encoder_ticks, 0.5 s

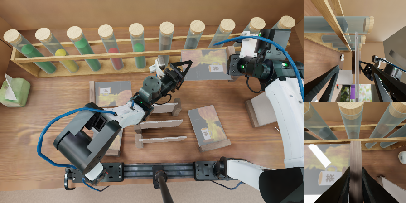R joints -5 84 74 -44 -4 -5, 384 -278 238, 59 0 -81, 1 -100 0, 23. L joints -41 108 48 59 12 -89, 373 -108 218, 62 -78 -1, 1 -1 100, 72. Camera 62 27 786, 31 -1 -95, -2 -100 0
1994,3004,2894,1544,2005,1989,23,1578,3281,2596,2722,2180,1030,72

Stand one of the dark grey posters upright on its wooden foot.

1994,3004,2894,1544,2005,1989,0,1572,3320,2654,2709,2166,1025,72
